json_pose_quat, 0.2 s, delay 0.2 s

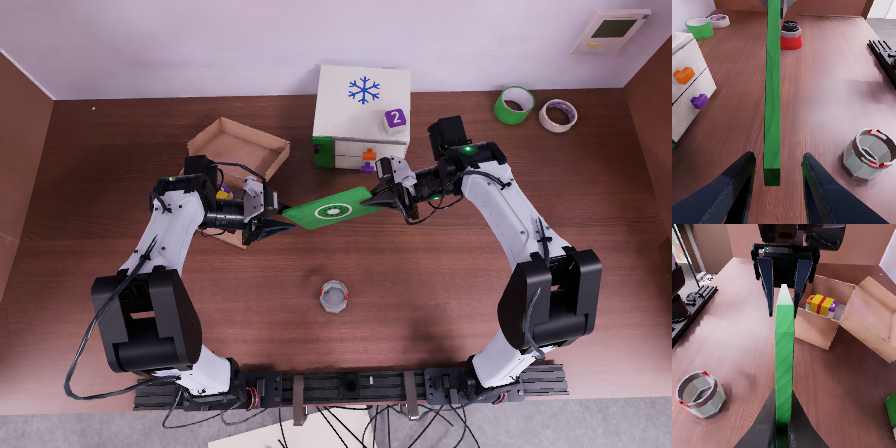R 335 -31 220, -9 92 -37, 100 10 1, 6. L 318 121 178, 6 -92 -40, -100 -8 2, 31. Camera 29 34 894, 36 -1 -93, -2 -100 0
{"right": {"position": [0.335, -0.031, 0.220], "rotation": [0.414, -0.554, -0.615, -0.379], "gripper": 0.006}, "left": {"position": [0.318, 0.121, 0.178], "rotation": [0.381, 0.617, -0.563, 0.396], "gripper": 0.031}}

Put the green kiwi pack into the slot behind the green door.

{"right": {"gripper": 0.000}, "left": {"position": [0.318, 0.121, 0.187], "rotation": [0.373, 0.616, -0.564, 0.404], "gripper": 0.030}}
